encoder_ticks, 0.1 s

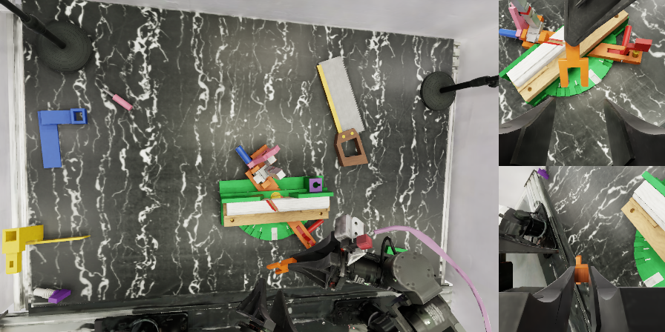R joints 30 78 53 -7 -47 21, 236 -14 196, 13 92 -37, 65 -36 -66, 13. L joints -76 63 43 -14 -38 -12, 169 29 181, 76 -50 -43, -60 -79 -14, 49. Camera 458 179 723, -6 -18 -98, 2 -98 18
2386,2938,2648,1968,1514,2286,13,1183,2760,2541,1893,1614,1912,49

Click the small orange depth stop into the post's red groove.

2386,2938,2648,1968,1514,2286,0,1180,2750,2546,1880,1595,1902,50
